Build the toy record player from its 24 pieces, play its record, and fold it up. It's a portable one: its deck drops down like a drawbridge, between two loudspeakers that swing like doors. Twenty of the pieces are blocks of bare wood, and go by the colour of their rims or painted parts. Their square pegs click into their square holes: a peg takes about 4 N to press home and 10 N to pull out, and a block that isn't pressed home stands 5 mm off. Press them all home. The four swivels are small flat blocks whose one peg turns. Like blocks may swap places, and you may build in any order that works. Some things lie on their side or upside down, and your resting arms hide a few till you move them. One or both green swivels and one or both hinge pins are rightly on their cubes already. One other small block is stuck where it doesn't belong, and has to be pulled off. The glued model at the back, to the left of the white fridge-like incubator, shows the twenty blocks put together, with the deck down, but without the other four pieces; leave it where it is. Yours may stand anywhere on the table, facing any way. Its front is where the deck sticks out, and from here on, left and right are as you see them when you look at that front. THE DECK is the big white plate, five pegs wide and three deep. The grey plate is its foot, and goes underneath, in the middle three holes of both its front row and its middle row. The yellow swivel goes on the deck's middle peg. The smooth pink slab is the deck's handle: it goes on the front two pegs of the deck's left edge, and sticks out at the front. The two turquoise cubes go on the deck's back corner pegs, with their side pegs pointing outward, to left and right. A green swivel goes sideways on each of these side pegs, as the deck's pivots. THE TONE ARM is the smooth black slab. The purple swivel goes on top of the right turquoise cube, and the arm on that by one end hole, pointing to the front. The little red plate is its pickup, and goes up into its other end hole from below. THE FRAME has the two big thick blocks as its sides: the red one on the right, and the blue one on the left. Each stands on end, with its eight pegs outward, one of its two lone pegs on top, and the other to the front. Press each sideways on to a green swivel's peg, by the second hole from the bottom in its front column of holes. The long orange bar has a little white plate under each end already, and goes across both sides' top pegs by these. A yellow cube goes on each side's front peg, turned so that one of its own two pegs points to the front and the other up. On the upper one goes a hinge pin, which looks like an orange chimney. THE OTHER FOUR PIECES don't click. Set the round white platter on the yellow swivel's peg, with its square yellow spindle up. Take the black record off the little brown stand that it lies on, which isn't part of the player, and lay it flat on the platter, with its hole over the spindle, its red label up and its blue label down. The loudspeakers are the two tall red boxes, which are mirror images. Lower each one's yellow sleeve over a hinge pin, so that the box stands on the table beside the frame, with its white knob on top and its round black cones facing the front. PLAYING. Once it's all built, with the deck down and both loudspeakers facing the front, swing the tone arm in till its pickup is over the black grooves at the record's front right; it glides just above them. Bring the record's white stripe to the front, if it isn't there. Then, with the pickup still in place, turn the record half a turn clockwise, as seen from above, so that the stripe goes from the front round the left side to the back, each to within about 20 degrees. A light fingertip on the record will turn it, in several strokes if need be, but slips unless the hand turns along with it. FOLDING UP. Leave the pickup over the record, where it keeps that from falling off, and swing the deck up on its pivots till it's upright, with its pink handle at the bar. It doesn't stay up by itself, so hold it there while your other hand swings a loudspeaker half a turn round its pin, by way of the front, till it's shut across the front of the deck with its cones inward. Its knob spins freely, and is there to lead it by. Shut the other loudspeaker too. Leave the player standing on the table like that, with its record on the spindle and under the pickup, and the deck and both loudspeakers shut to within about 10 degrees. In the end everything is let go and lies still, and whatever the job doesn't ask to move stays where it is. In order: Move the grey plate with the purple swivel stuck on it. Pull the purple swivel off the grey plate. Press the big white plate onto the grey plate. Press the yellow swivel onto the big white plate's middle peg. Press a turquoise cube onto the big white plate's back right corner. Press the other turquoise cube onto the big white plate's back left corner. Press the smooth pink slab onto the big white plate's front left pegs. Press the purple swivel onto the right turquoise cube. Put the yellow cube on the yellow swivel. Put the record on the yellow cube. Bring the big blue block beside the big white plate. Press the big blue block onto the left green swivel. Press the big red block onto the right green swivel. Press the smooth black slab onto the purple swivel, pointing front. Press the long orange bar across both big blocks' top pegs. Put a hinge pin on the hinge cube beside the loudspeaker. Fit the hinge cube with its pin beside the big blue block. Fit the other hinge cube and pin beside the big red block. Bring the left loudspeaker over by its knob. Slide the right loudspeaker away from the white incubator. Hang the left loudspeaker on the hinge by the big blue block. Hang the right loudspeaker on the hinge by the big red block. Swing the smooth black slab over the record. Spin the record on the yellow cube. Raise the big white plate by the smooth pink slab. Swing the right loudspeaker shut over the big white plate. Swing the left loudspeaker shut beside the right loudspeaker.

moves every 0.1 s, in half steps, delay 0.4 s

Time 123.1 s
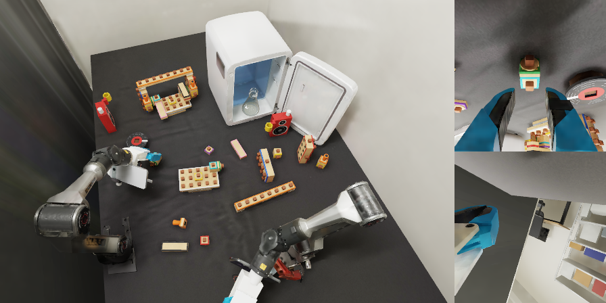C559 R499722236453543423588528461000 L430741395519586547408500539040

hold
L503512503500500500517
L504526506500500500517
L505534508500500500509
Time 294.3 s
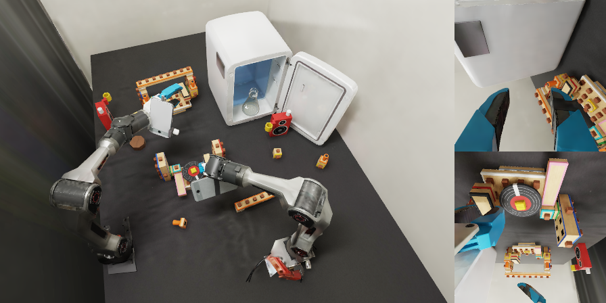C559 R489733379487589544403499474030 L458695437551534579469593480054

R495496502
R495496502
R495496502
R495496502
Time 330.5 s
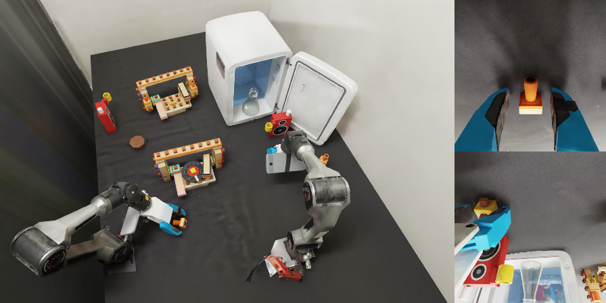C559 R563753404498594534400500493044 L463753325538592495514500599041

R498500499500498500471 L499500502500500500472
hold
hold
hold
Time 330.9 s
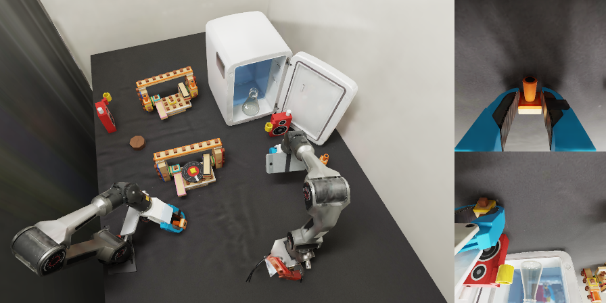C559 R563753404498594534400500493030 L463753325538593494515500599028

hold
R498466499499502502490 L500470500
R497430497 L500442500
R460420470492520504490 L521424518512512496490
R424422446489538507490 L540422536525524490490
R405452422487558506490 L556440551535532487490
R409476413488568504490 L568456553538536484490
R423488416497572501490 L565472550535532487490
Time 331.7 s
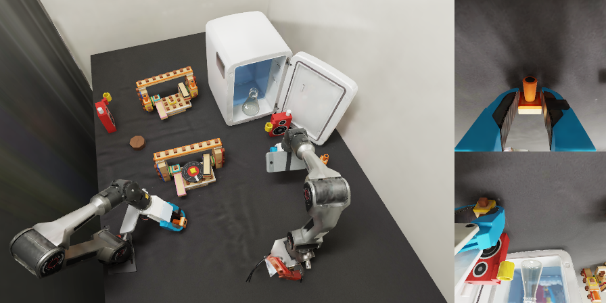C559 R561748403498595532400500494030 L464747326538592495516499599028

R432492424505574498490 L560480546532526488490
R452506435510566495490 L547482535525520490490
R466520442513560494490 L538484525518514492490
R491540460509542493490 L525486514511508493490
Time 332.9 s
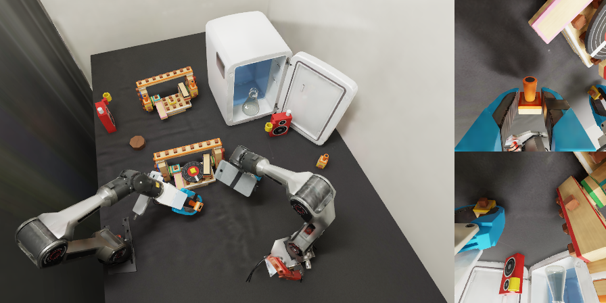C559 R535753378518594527418499558030 L479739338548587509541469586028

R508500501 L503496499
R508500501
R506498500
hold
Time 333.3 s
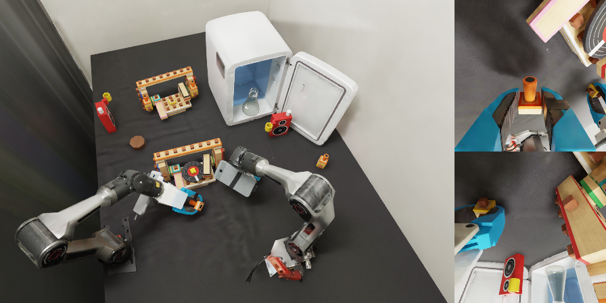C559 R535753378518594528418499558030 L479738339549587509540469586028

hold
hold
hold
hold
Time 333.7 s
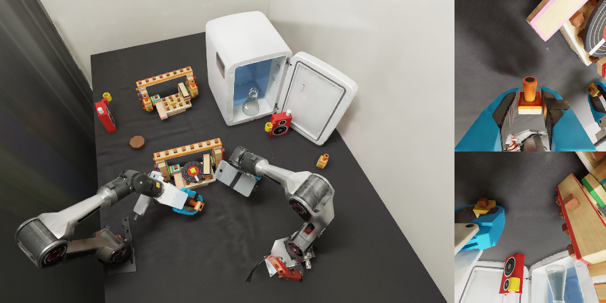C559 R536753378519594528419499558030 L480738339549587509540468586028

hold
R503500499498500499527
R503500499498500499527
R500500500500500500523
R498500499500500500505
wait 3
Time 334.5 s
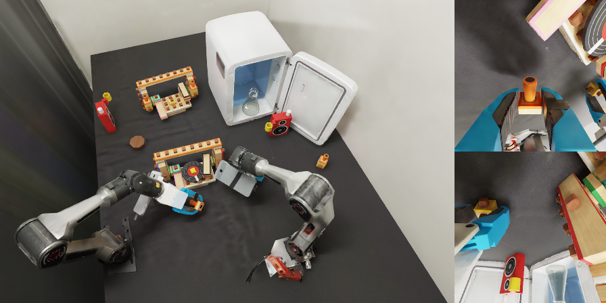C559 R536753378519594528419500558055 L480738339549587509540468586028

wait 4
R491466501501498503496 L525496520516512497490
R484434498502496505500 L551490540530522494490
R465406536507464503500 L584486568552536492490
R448390570510432502500 L605486584565544492490
R448398600512400490500 L621484594579548495490
R457408614517384478500 L625482600586550498490
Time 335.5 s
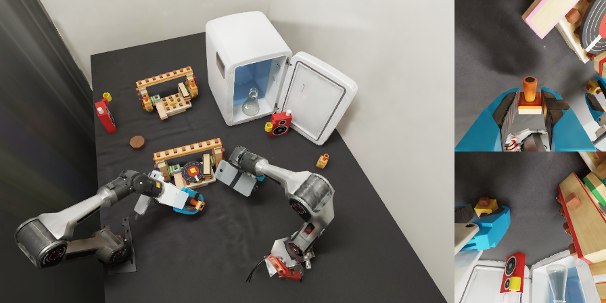C559 R536750378520594528419500558052 L483737341551585513544462581028

R469428617519376467500 L627482601596548506490
R473440618522374459500 L624484602604544513490
R481454614523374451500 L613484587601536516490
R486468578517414466500 L574490564579524517490
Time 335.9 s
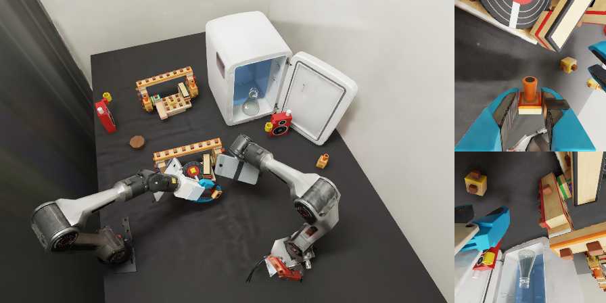C559 R529735393508592539400505508052 L504734356561572532561431538028

R491480576517416459500 L569492562583520523490
R498494578517410453500 L566494563593514532490
R503502589521392439500 L571494563608514542490
R513514586520392435500 L554494550607508546490
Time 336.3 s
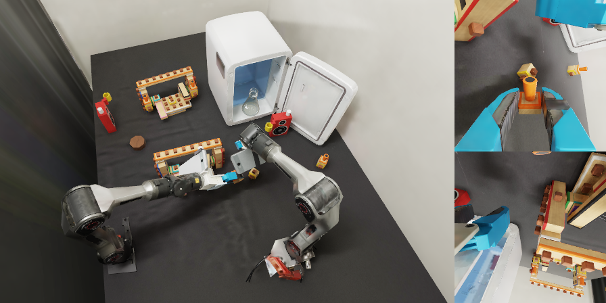C559 R527730408501588548417527451052 L521733368566555551570430486028

R516526577517396436500 L536496541600502546490
R521538559513412443500 L523508525582500539490
R521542546511422448500 L513518518568496534490
R516540532508440460500 L505530510541496522490
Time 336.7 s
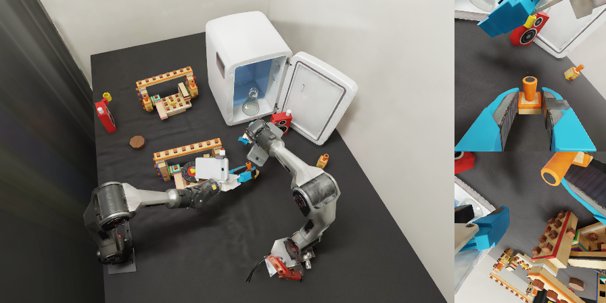C559 R529732421499585553466550420052 L533733377562535570578465449028

R514534526506452468500 L502538507524498511490
R506516519505470481500 L498526506509500503490
R501502513505484491500 L499512504
R498492512506494500500
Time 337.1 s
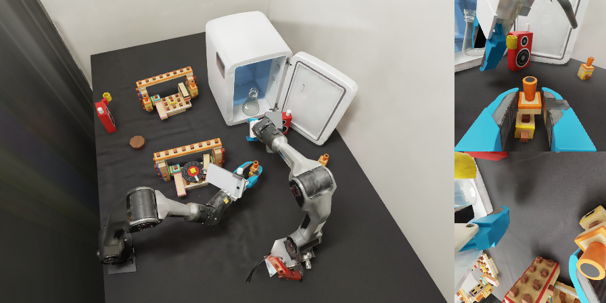C559 R532739427499584555512555417052 L535736379558520579581496442028

R497492509506498502500
R498492510 L499502504
R498490510 L499504504
R497492507 L497504503
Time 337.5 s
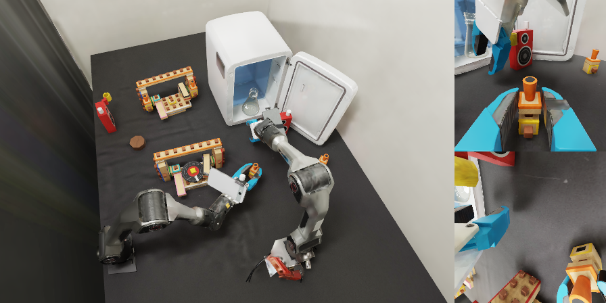C559 R533742428500584555527553419052 L535739379557519580581498442028

R499494504 L497506503
R499496502 L495504502
R499496502 L496504500
R500494500 L497504501
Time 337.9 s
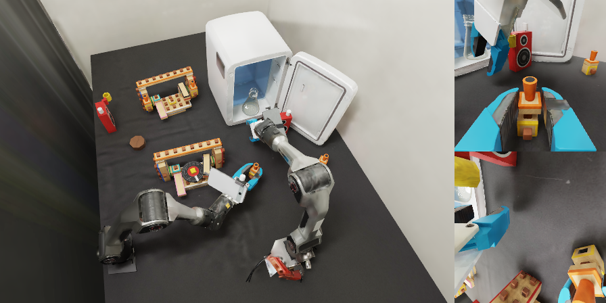C559 R533742429499583556527554420052 L536739379558518579581499441028

R499494502
R499496502
R500496500
R500496500
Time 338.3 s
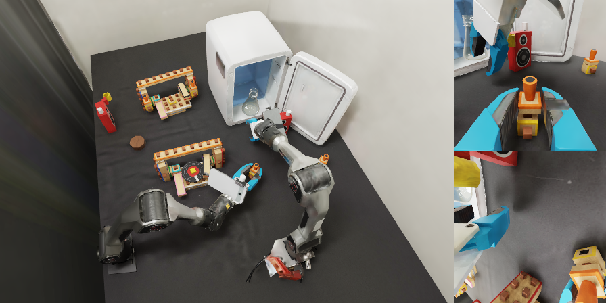C559 R533742429499583556527555421052 L535740379558518579581499441028

R500496500
hold
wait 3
L495504502
L492508505500498500490
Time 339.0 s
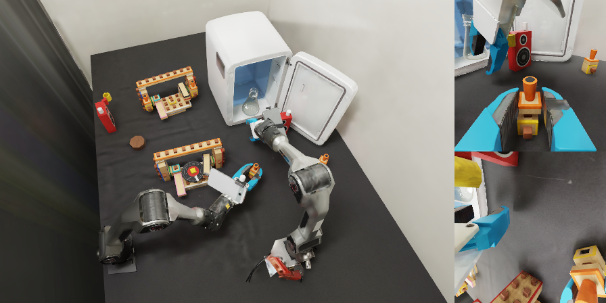C559 R533741429499582557527555421052 L535740379558518579581500441028

L492510504
L495510502
L498508499
L500506500
L500506500
L501508498
L501510498
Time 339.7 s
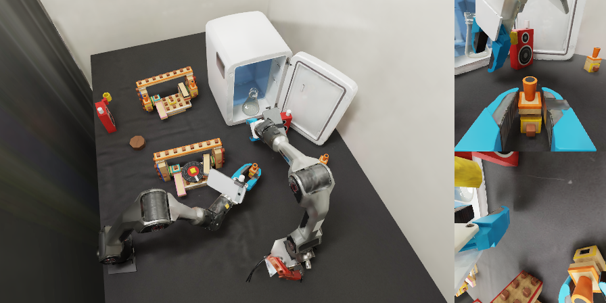C559 R533741429499582557527555421052 L534741380557518580581500442028

L501512498
L501512498
L499512497
L499512497
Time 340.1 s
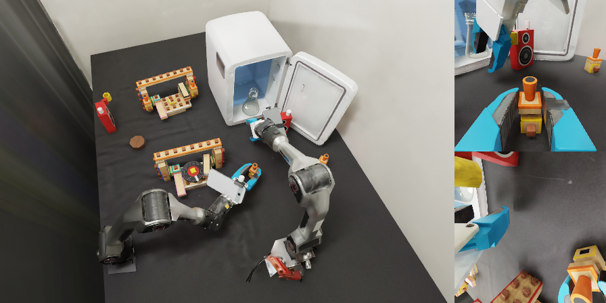C559 R533741429499582557527555421052 L534741380557517580581500442028

L499512497
L499512497
L499512497
L499512497
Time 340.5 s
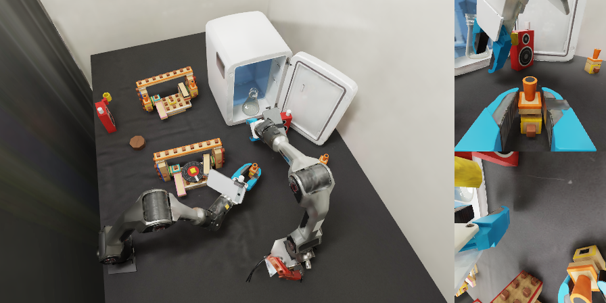C559 R533741429499582557527555421052 L534741380557516580582499442028

L499510497
L499510497
L499510497
L498510499
L498510499
L499508497
L501508498
L501508498
L498508499
L498508499
L500508500
L501506498
L501506498
L501506498
L500506500
L500506500
L501506498
L501506498
L500504500
L500504500
L500504500
hold
L503498497
L506494496503500499490
L506496496
L506496496
L507498494
L507498492
L504502495
L497502501
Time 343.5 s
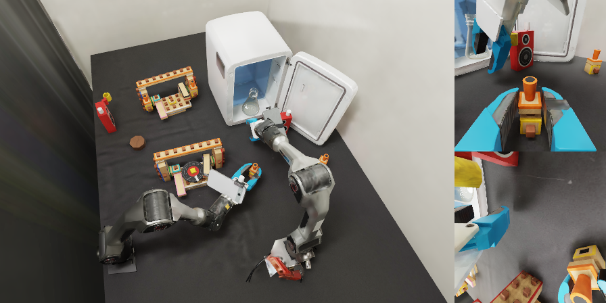C559 R533741429499582557527555421052 L535741380557516581582499442028

L497488503
L497486503
L497484503
L497484501
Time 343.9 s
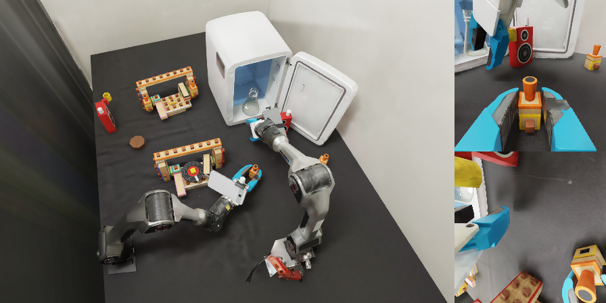C559 R533741429499582557527555421052 L535744380557518580581500442028

L497484503
L497484503
L497486503
L497486501
L497486503
L499488504
L499488504
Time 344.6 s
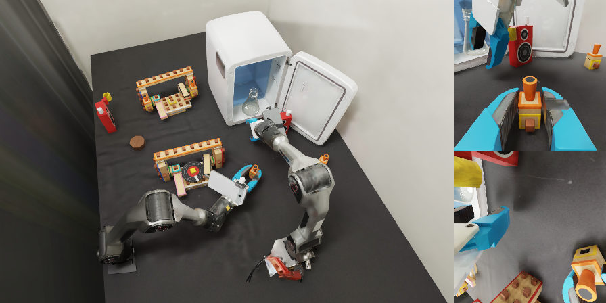C559 R533741429499582557527555421052 L535744379557518580581500442028

L499488502
L499490502
L499490504
L501490503
L501490503
L501490503
L501490503
L502490501
L502492501
L502492501
L501492503
L501492503
L502492501
L502494501
L502494501
L502494501
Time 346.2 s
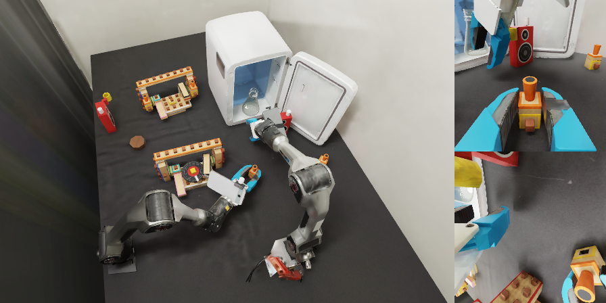C559 R533741429499582557527555421052 L534744380557517580582500442028

L502494501
L503494499
L503496499
L502496501
L502496501
hold
L502496501
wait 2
L499502502
L497506503
L494520498496500500490
L494536493492500505490
L493548491490500509490
L492558488488502510490
L489566489487502512490
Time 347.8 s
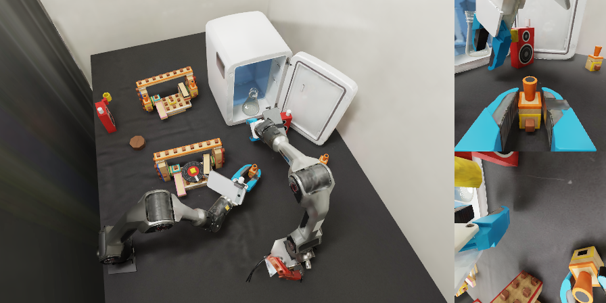C559 R533741429499582557527555421052 L534743380557516581582500442028

L486576486484502513490
L485586482481502516490
L482598478480502518490
L481608476477502521490
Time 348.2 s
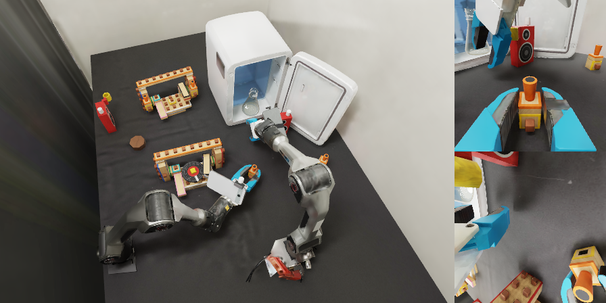C559 R533741429499582557527555421052 L534744380557517580582499442028

L478618473475504523490
L474630471473504526490
L471638468471504527490
L471636468471504527490
L474634467471504527490
L474634467471504527490
L474634467471504527490
L474634467471504526490
L474634467471504526490
L482596478480502518490
L492556488489502511490
L496530494496502505490
L498508499500500500490
L499512497
L497516497
L497516497
L496516499
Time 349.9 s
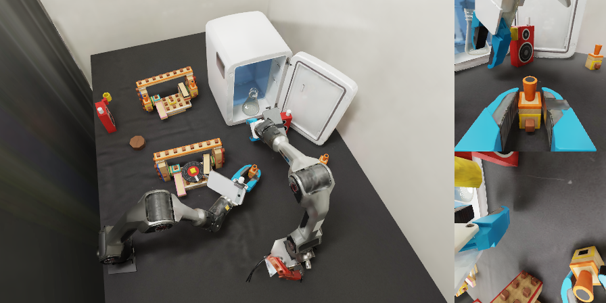C559 R533741429499582557527555421052 L534744380557517580582499442028

L496516499
L496516499
L497516497
L499514497
L499514497
L499514497
L499514497
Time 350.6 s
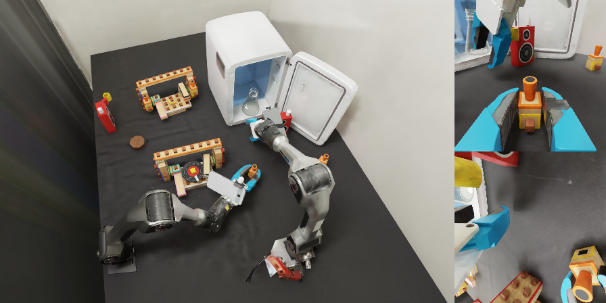C559 R533741429499582557527555421052 L534744380557517581582499443028

L499514497
L499512497
L499512497
L499512497
L499510497
L499510497
L499510497
L499510497
L499510497
L498508499
L498506499
L498506499
L499506497
L499506497
L500504500
L500504500
L500504500
L501504498
L501504498
L501504498
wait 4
L500504500499500502527
L500502500499500502527
L500500500499500502522
L507438515511498487500
L508440514511498487500
L508442512511498487500
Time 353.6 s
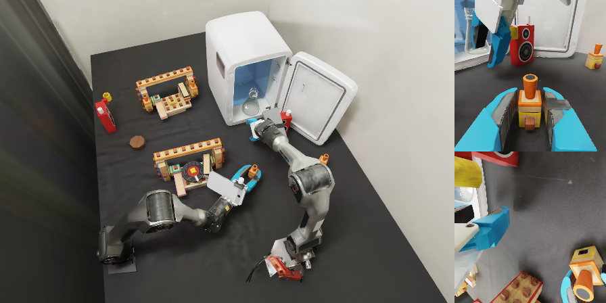C559 R533741429499582557527555421052 L533753378557526578581501441051

L507446511511498489500
L507452509508498490500
L506466507505498493500
L505482504
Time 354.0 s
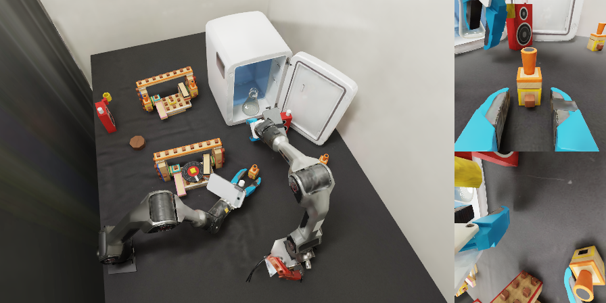C559 R533741429499582557527555421052 L533752378557524579581501441054

L506492502
L504494501
L504496500
hold
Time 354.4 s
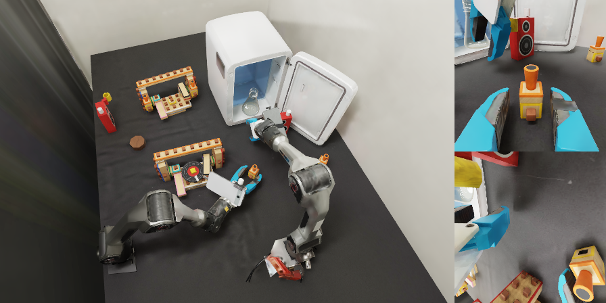C559 R533741429499582557527555421052 L533747379556520580582500442054

hold
hold
hold
hold
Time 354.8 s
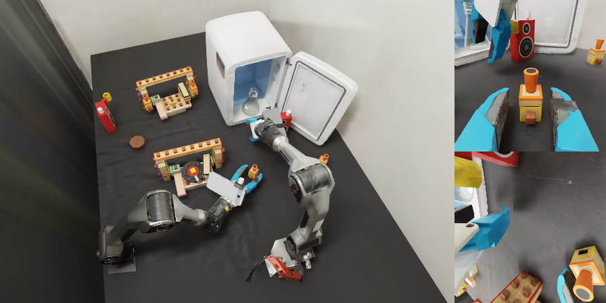C559 R533741429499582557527555421052 L534746379556520580582500443054

R500474483501504503500 L481498470499500497500
R500448466502510505500 L463492439497500497500
R508414445505520510500 L489460410475512480500
R515394431506526513500 L525434392456524462500
R533388423508536518500 L564406402440534454500
R551390421511542521500 L585396410433542456500
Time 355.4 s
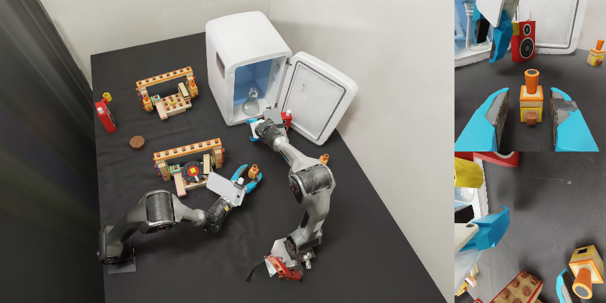C559 R534736426500582558523556421052 L531744375557520580582498443054

R576400422514552526500 L580416429437544474500
R594410424516558532500 L566430450442540489500
R612432429516568536500 L542462473453532510500
R625450434515574540500 L524490488460526526500
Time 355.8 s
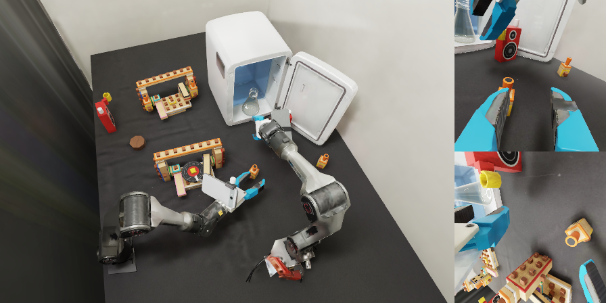C559 R539719416502578562504562422052 L539730362572524565569465437054

R627478445512574541500 L498520510469516542500
R628498454509572538500 L479540526475510550500
R609516466507564533500 L460558545482500559500
R593524473504556529500 L444572558487492568500
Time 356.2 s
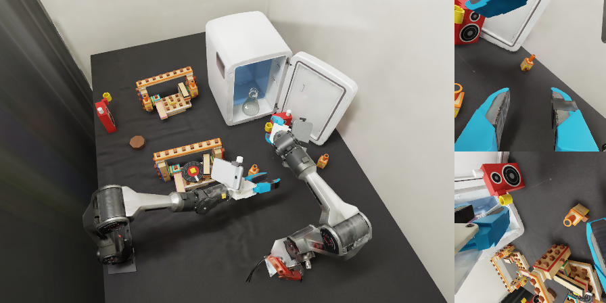C559 R555705404511573568466567433052 L549718357582537543557445439054

R573528482500542522500 L429572563494488573500
R556528487498534516500 L421564562499486572500
R528518493500518511500 L424560550505490568500
R509510499500510506500 L431560541510496566500
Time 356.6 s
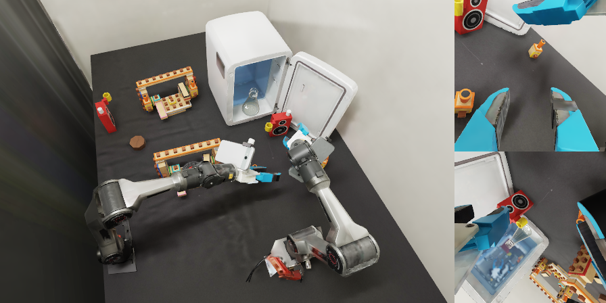C559 R574706397522573565432559456052 L545720365570561536568456441054

R499508502 L453582523508502554500
R496504505 L474602507503506544500
R496504505 L485604501498506529500
R496502505 L487594501497502518500
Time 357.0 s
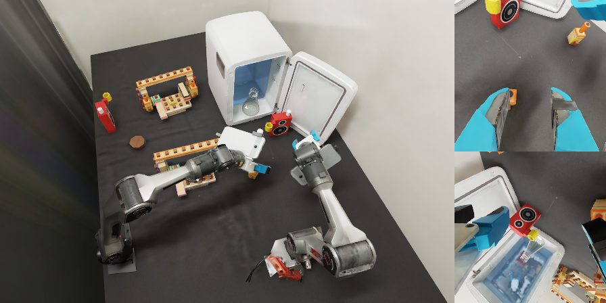C559 R581709395527575561424555466052 L536726375544580541582484445054

R497502503 L489560502498500512500
R497504503 L491534501500500506500
R497502503 L491522501
R497500503 L491518501
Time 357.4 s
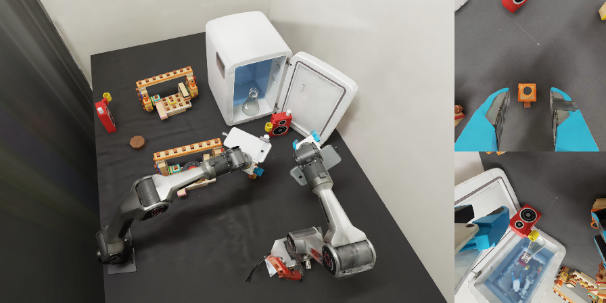C559 R582709395527575561423554467052 L533739376531586540581498442054

R497500503 L489518500500498506500
R497498503 L487518500500498506500
R499496502 L488516498500498506500
L491516497
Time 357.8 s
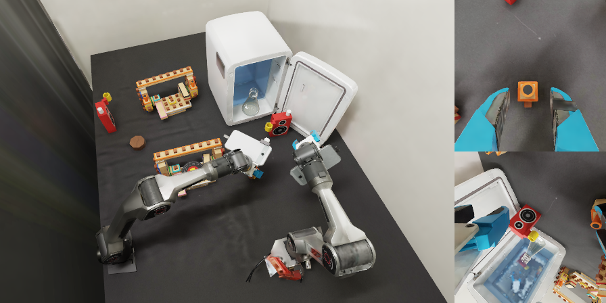C559 R581709395527575560423554467052 L533741377531586540581498441054

L493512495
L496508494
L500504496
hold
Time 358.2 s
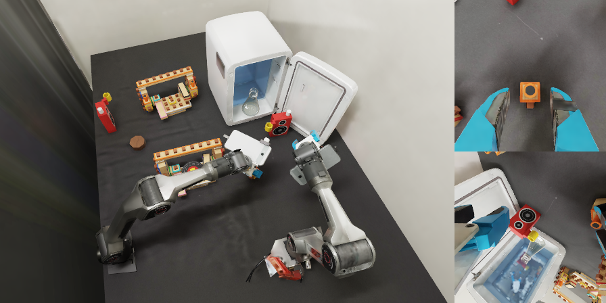C559 R581709395526575561423554467052 L532742377530586541581500442054

hold
hold
hold
hold
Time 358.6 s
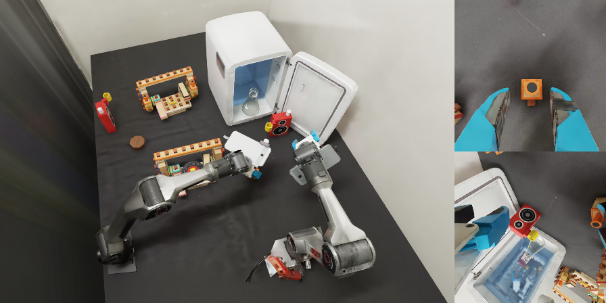C559 R581709395526575561422554467052 L532744377528587541582501442054

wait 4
L502510505
L504522508
L505532510
L507536511
L505536510
L504534512
L502526511
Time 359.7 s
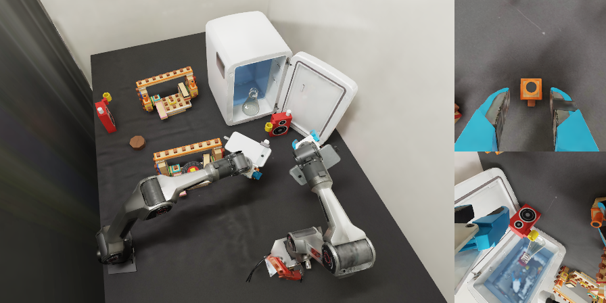C559 R581709395526575561422554467052 L532745377528587541581501442054

L500522511
L499514508
L497510507
L497508507
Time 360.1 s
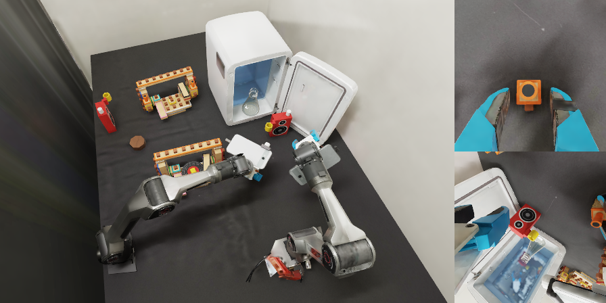C559 R581709395526575561422554467052 L533750377528587541581501442054

L497506507
L497506507
L497504507
L499504504
